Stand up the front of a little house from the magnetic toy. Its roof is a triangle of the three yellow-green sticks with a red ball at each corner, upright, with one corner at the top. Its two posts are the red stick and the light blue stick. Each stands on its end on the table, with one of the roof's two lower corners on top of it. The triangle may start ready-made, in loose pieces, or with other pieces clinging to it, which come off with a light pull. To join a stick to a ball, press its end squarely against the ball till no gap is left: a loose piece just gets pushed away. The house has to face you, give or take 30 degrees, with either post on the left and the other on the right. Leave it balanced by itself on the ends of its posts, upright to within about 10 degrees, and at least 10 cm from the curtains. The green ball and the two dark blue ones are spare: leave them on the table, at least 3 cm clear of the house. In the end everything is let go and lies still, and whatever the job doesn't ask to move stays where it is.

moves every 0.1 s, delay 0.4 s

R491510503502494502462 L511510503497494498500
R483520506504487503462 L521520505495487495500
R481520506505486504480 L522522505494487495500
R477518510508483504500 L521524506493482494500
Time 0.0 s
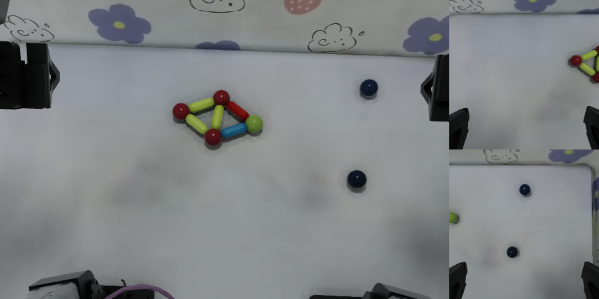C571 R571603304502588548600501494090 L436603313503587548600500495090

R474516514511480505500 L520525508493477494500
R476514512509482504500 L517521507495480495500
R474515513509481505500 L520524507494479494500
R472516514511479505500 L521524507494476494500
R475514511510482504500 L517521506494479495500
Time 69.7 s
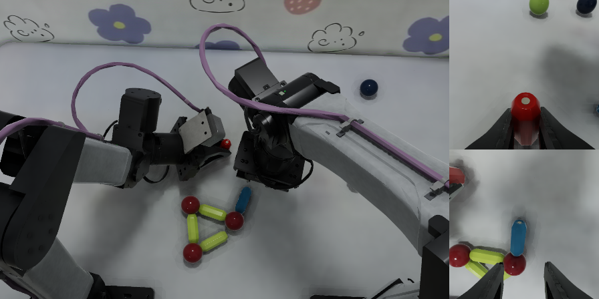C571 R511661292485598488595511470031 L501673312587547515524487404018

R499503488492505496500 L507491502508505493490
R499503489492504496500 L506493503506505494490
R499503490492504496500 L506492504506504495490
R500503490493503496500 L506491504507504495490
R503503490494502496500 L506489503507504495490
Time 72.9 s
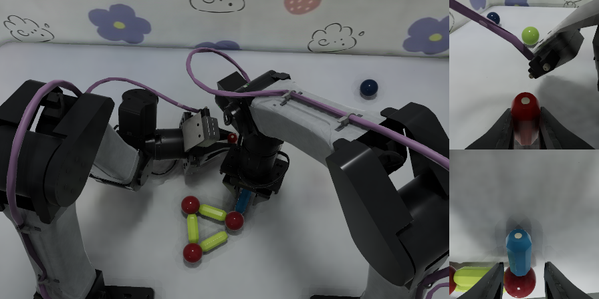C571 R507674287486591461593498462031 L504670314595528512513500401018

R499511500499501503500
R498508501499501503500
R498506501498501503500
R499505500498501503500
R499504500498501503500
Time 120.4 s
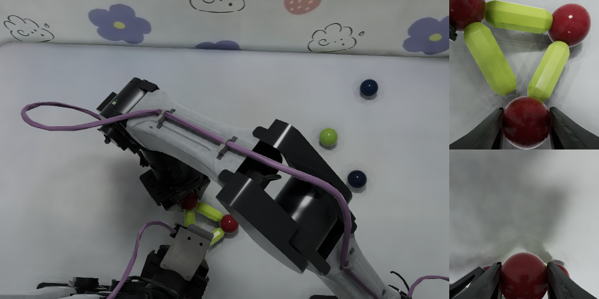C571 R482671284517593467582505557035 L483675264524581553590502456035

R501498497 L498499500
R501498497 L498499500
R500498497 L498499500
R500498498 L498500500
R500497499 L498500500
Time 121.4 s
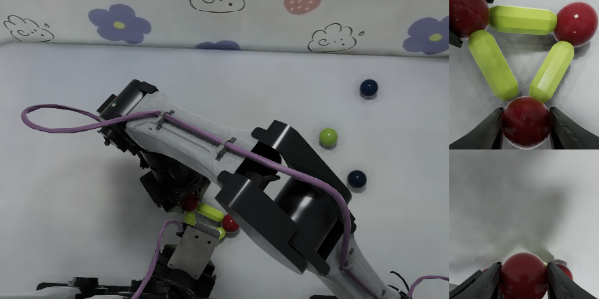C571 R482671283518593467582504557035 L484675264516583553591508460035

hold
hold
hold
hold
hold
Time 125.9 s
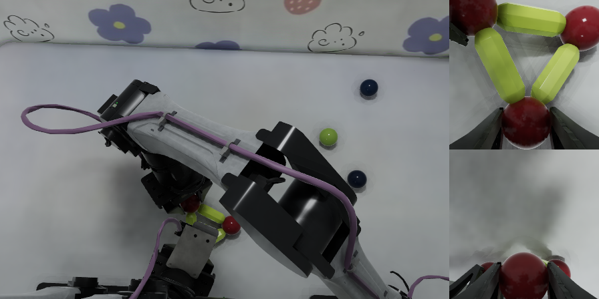C571 R483670283518593467583504556035 L483675265515583553592509461035

R499500503 L501501498
R499501503 L501501498
R499501503 L501501498
R499501502 L501501498
R499501502 L501501497
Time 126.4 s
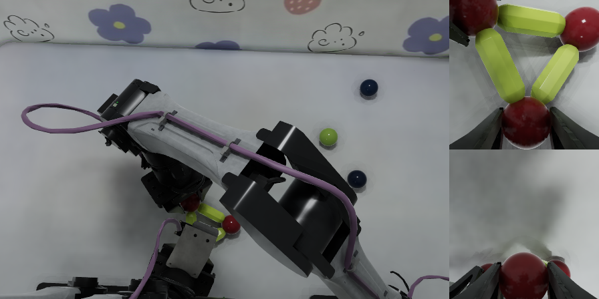C571 R483670283518593467583504556035 L483674265515583554592509461035

R500501502 L501501498
L501501498
hold
L500501498
hold
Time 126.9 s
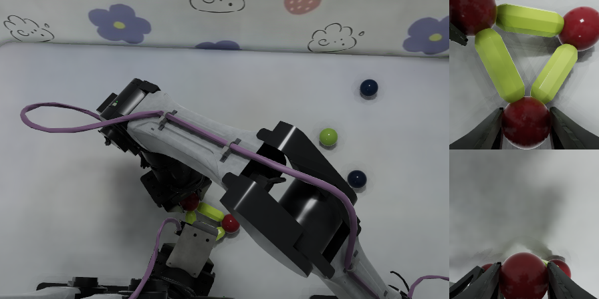C571 R483669283518593468583504556035 L483674265515583554592509461035

hold
R502501490496500499490 L499498503
R501501487495499499490 L499498504
R502501487495499499490 L499498504
R502501487495500499490 L499498504
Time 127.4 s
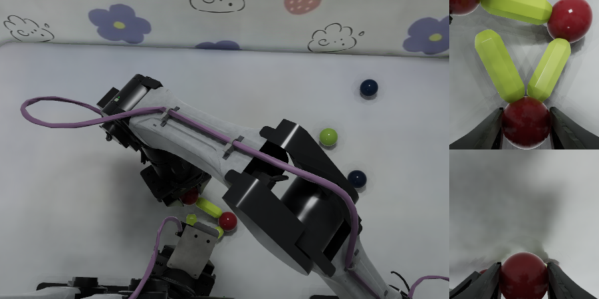C571 R482670287516595472583502556035 L484675264515585551592507460035

R502502487496500498490 L499498504
R502502486496499499490 L499498504
R501502486496499499490 L499498503
R501502487497499499490 L499498503
R499501488 L499499502
R499500490 L499499502
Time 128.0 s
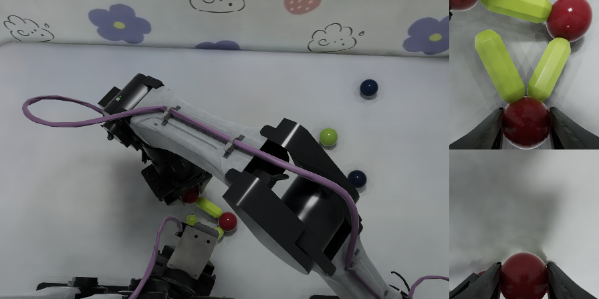C571 R483670287517594472583502556035 L484675264515585551592507460035

R500499492
R500498493
R500498494
R500498494
R499497495
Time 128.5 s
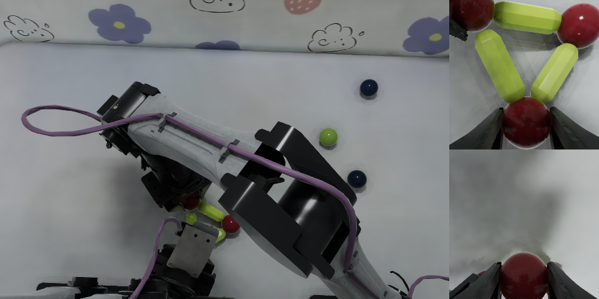C571 R483671284519594471582502557035 L484675264515584553592508461035

R499497496
R499497497
R499497497
R499497497
R499498497
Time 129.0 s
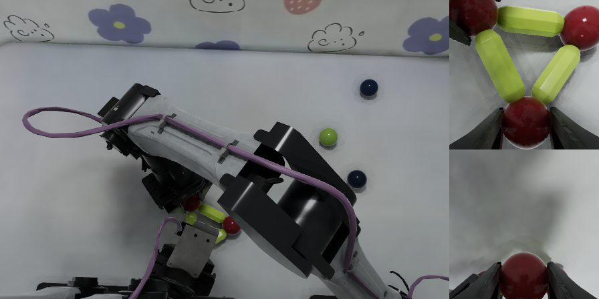C571 R483671284519594470582502557035 L484675265515583553592508461035

R500498497
R500499498
R501500498
hold
hold
hold
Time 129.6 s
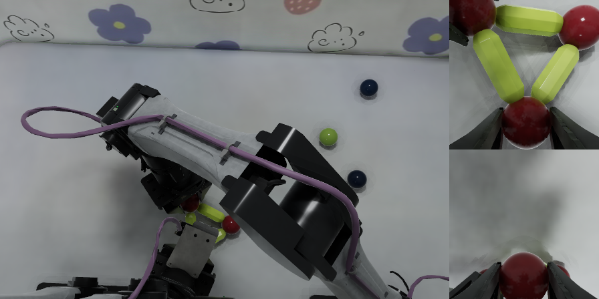C571 R483671283518594470582503557035 L483675265515583553592508461035

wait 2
R502500496498500499490 L500500501501500500490
R502499494497500499490 L500499503
R503499492496500498490 L499498504503499500490
R503499489495500498490 L499497505504499500490
R504498487494500497490 L499496507505498500490
R505498485493500497490 L498495509506498500490
R505498483492500496490 L498494510507498500490
R506498481491500496490 L498493512508497500490
R507497479491500495490 L497492513509497500490
R507497476490500495490 L497491514510497500490
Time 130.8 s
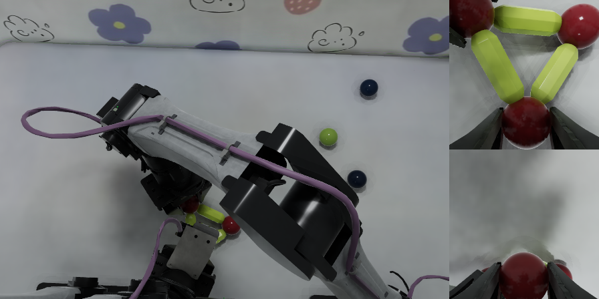C571 R483670283517593469582504556035 L484675264516584553591508460035

R508497474488501495490 L497490516511497500490
R500500500500500500490 L500500500500500500490
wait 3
R499503500
R499506500
R498509501
R497512501
R497515501
R497518501
R497518501
R497519501
R497521501
R497521501
R498520501499500499516
R498519500499500498516
R499518500499500498515
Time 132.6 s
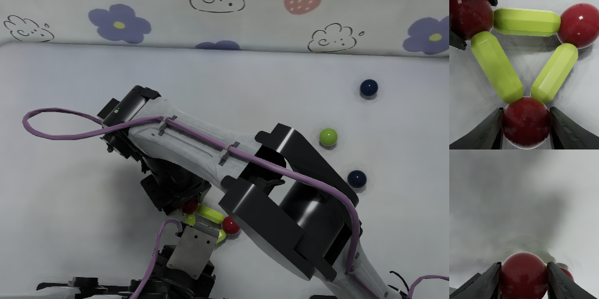C571 R482671283516594469582504556035 L484675264516584552591508460035

R500517504
R500516505
R501514505
R500508505
R499502506
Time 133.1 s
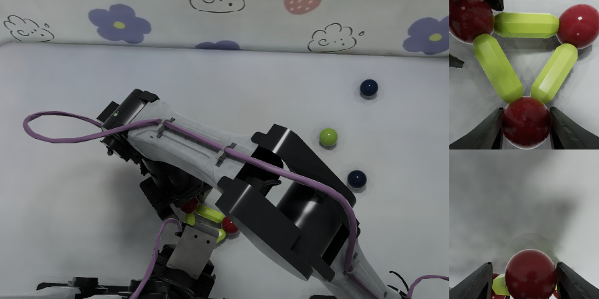C571 R481673282516593468582506556049 L483675264516583553591508460035

R499500505
R499500505
R500500504
R500499503
R500499503
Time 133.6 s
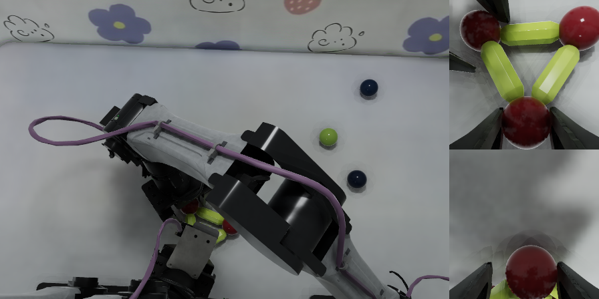C571 R481677281517592466583505556049 L483674264516583553591508460035

R501499503
R500499502
R500499502
hold
hold
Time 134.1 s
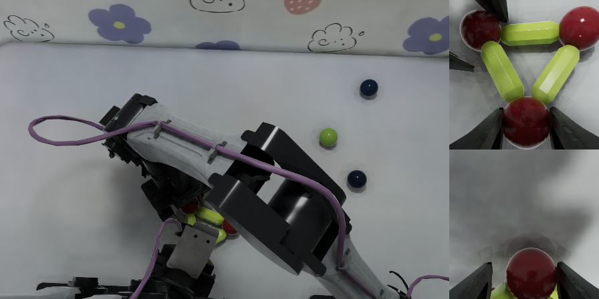C571 R481677282517593467583505556049 L483674265516583553591508460035

hold
R499488504500500501506
R498478508500500500506
R505467510503500503500
R515462509506499505500
R528459505509498508500
R531453505514497513500
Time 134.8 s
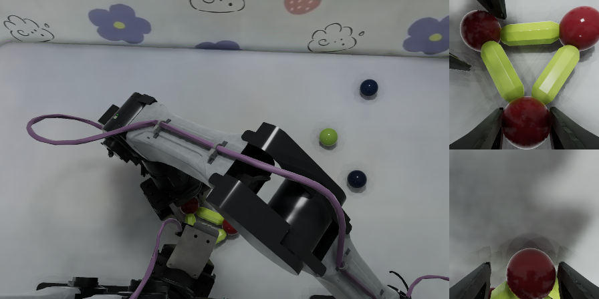C571 R480676283516593468582505556053 L483674265516583553591508460035

R521462506513497513500
R520469510515496515500
R522477512515496515500
R522485509512496511500
R518484511515496514500
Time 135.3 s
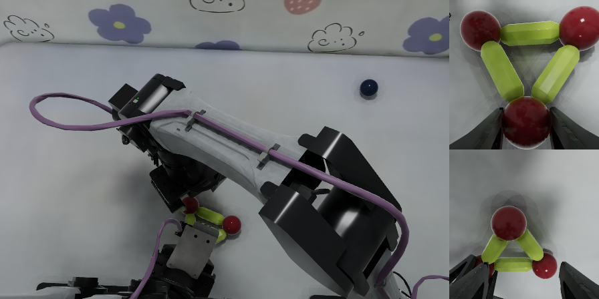C571 R487662285509597477582506557055 L483674265516583553591508460035

R513486512518495517500
R518490509520494518500
R518487513522495520500
R517487516524494521500
R517489517524494522500
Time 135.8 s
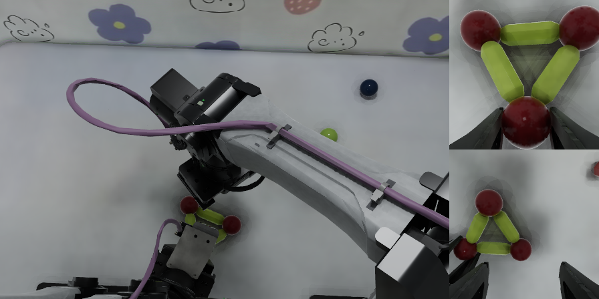C571 R497654287495600492580509559055 L483674265516583553591508460035

R517490517524493522500
R515490517524492522500
R514489516524491523500
R513488515525491523500
R513486514525490523500
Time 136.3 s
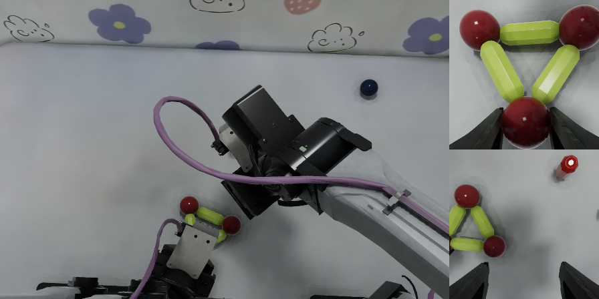C571 R510652288476596515577509563055 L483675264516583553591508460035

R511485513526489523500
R510484512527488523500
R509484510527487522500
R507483509528486522500
R506482508530486522500
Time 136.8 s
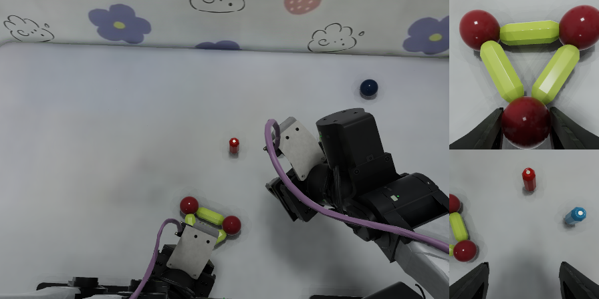C571 R523652292457582537575511565055 L483675264516583553591508460035

R511483507530486521500 L500496501500501498490
R517483507531486520500 L501492502500501496490
R518483508532486520500 L500489503500502495490
R516488504532485519500 L497489504501503497490
R505485499528486513500 L494495503
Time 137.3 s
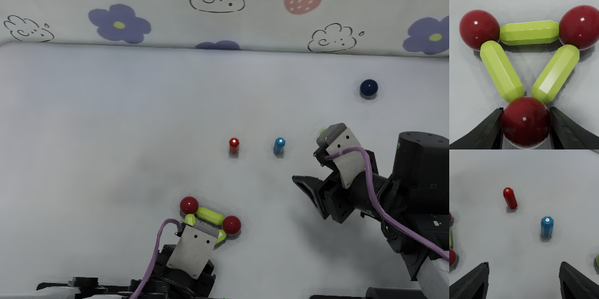C571 R533652295439559553572512568055 L484675264516583553591508460035

R504486499529488511500 L493496503501503501490
R503487499528490509500 L493497502501503501490
R504493497522492509500 L494496502
R501496496518494506500 L494499502501502502490
R498493496516495503500 L494502502501502503490
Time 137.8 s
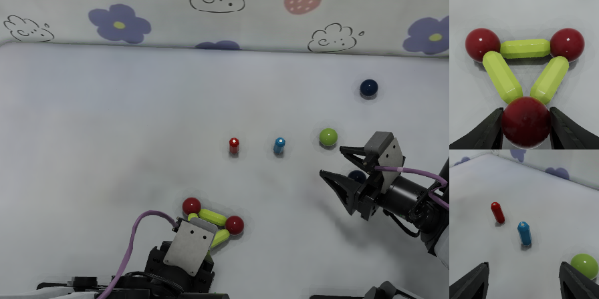C571 R543653299426530560565510575055 L486669265525582552591498459035

R497496497513496502500 L495503501501501503490
R497499496510497502500 L495503501501501503490
R497500495508497502500 L495503500501501503490
R497501495507497502500 L495503501501501503490
R497501495507498502500 L495503500501501503490
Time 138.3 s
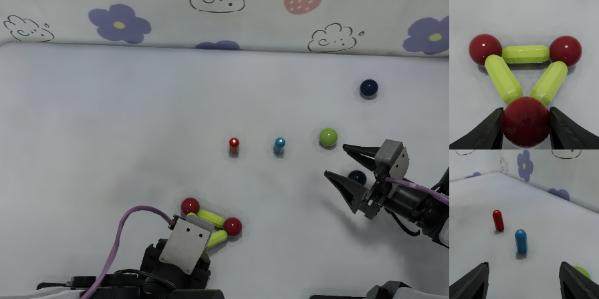C571 R545656299422519560562505579055 L485668266527582551591497458035

R497498496506498502500 L496503501
R498495496506498502500 L497502501
R497493496505498503500
R497493496505498503500
R497492497505498503500
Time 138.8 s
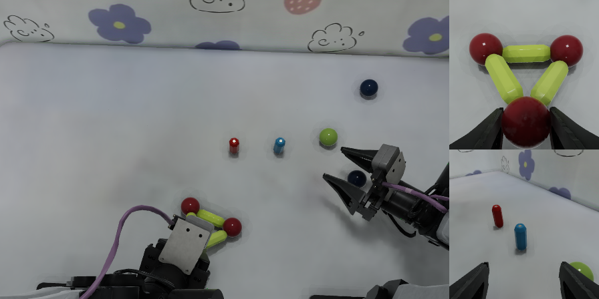C571 R545659299422517560561502579055 L484668266526582551591498458035

R497492496504498504500
R497494496503498503500
R497496496502499503500
R498498497
R499499498
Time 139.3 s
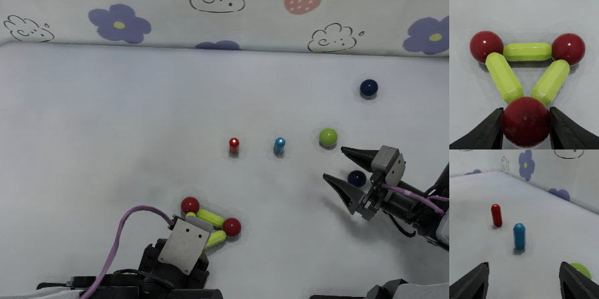C571 R545659299421516560560500580055 L484669266526582551590498457035

hold
hold
hold
hold
L501491503500501500490
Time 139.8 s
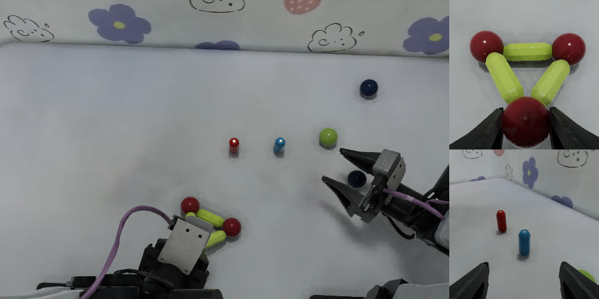C571 R544658298420512559559500581055 L484669266526582551590499457035

L502483505499503501490
L504475507498504500490
L509470505497505499490
L511470501496505498490
L510473499496505499490
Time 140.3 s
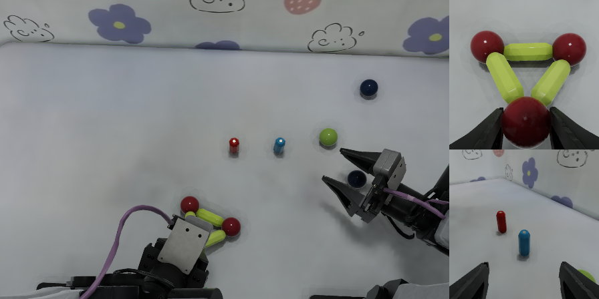C571 R544658298420512559559500580055 L483668266524582552590500457035

L509473499495504499490
L510471500495503499490
L512471504491500499490
L514473508487498501490
L515476511484496502490
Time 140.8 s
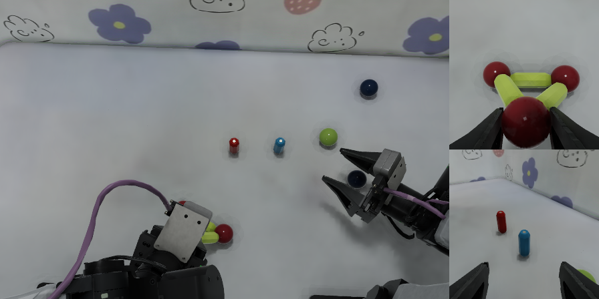C571 R544658298420512559559500580055 L483660270523583551590503456035

L517479510481497503490
L518480509480497502490
L518479509480496501490
L515484503485499499490
L511490496490501498490
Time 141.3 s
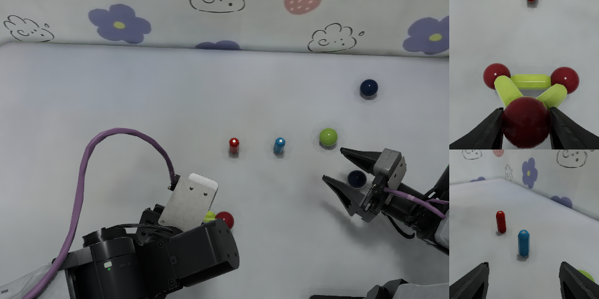C571 R545657298420512559559500580055 L485651275514589544593504463035

L507494491494503497490
L506494493496502496490
L509493495497502495490
L510493497498501494490
L509493498499501495490
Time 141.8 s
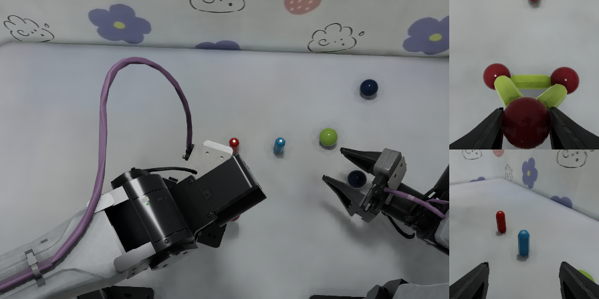C571 R545657298420512559559500580055 L488647279505596529595504468035

L507494499499501496490
L505496500
L503497500
hold
hold
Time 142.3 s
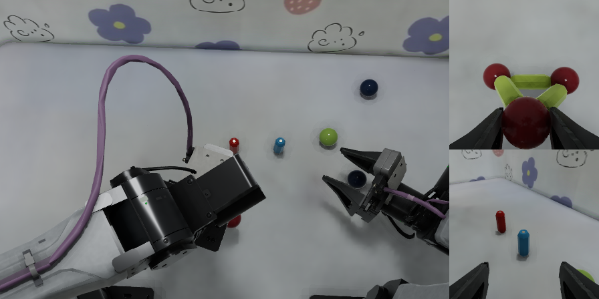C571 R545658298420512559559500580055 L489646278508596526594502466035

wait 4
L503495509501497493490
L507490516502494486490
L510486523502492480490
L514486524502492478490
L516489523501493477490
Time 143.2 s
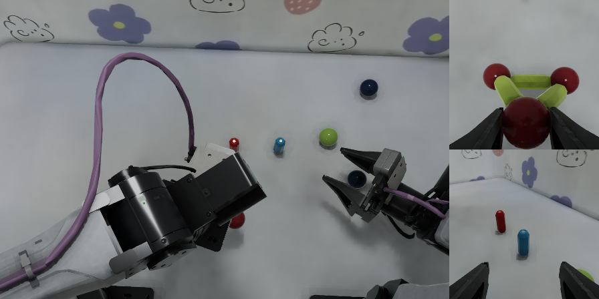C571 R545658298420512559560500580055 L490645278510596525594499466035

L517490522501493477490
L516492520501494478490
L516492519501495478490
L514496513500497484490
L512499507500498489490
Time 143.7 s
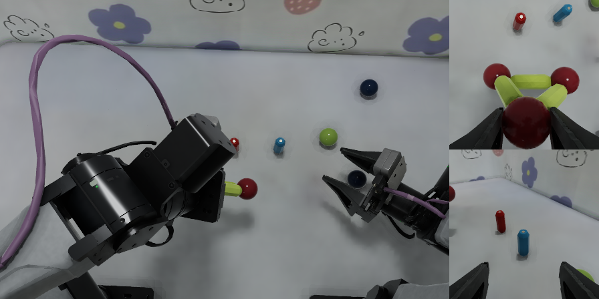C571 R545658298420512559560500580055 L492638288531590532594475479035

L511501504499499494490
L508504504498499497490
L513505512494497504490
L520506520490495510490
L524504527489493514490
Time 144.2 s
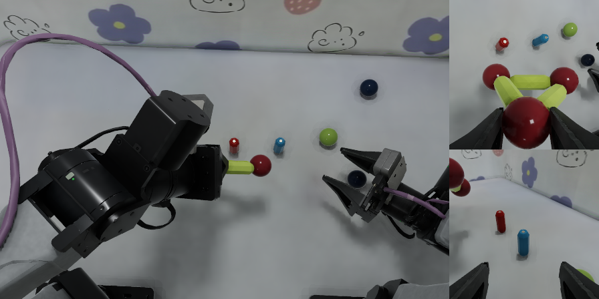C571 R545658298420512559560500580055 L495635293543584534590461482035

L522505527489491516490
L515507524488490519490
L512509523487490521490
L509511520486490521490
L504513515487491521490
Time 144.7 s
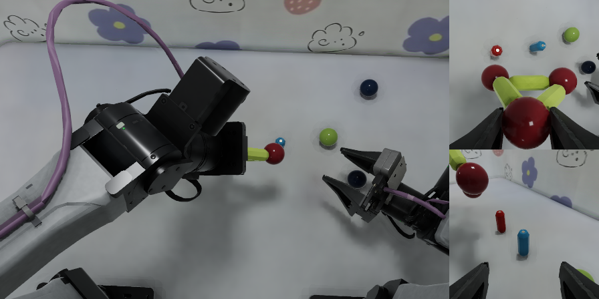C571 R545658298420512559560500580055 L503635299535589528594467488035

L499513508488492519490
L495514504489493516490
L493515501490494513490
L493515501491495511490
L493515500492496510490
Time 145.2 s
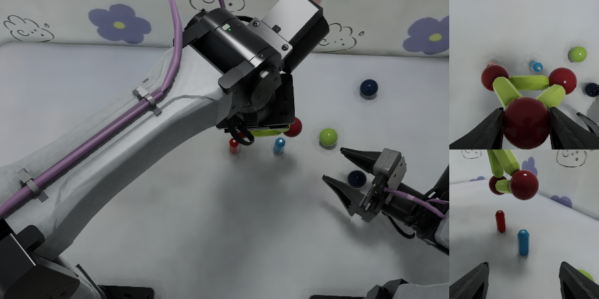C571 R545658298420512559560500580055 L513634312513597519599486501035

L494515501492497509490
L494516502493497507490
L494517503493497506490
L494517503493497505490
L495515501494497505490
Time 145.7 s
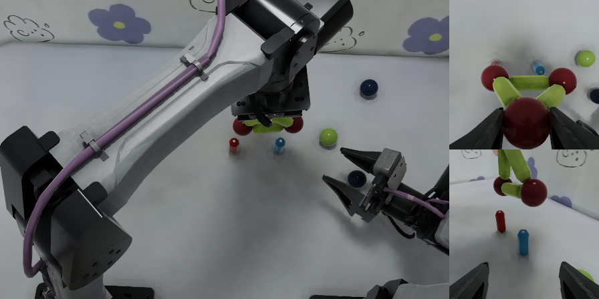C571 R545658298420512559560500580055 L515635314506599513600493504035

L495514499494498504490
L495512497495498504490
L495512496495498504490
L495512497495498503490
L495512497495498503490
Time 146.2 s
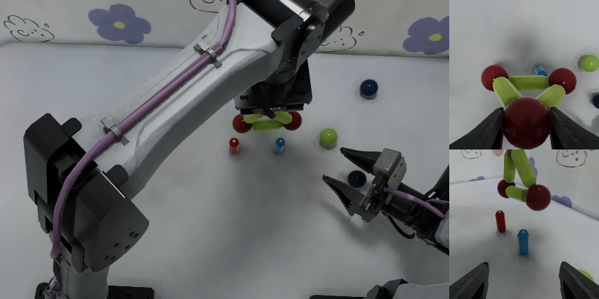C571 R545658298420512559560500580055 L516637317503599511600496505035

L495511497496498503490
L496508498497499503490
L497504498
L498502498
hold
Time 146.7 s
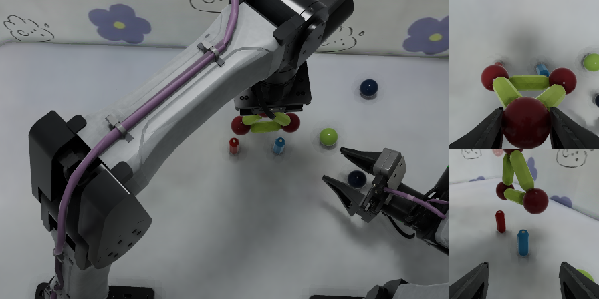C571 R545658298420512559560500580055 L515639316502600508600498506035

hold
hold
hold
L500501498500501501490
L500502496500502503490
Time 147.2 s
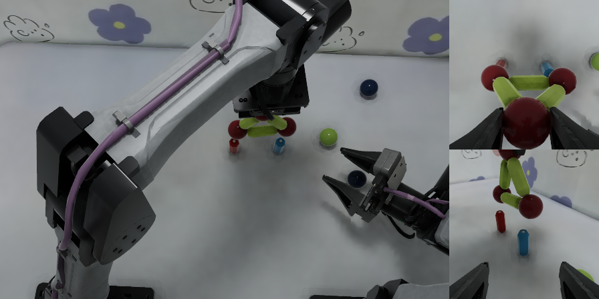C571 R545658298420512559560500580055 L514640315499600506600500507035

L500503494500503504490
L500505493500504506490
L500506495500503505490
L500507496500503505490
L499505499501502504490
L498503500501502503490
L498502500501502503490
L499502500501502503490
L499502500501502502490
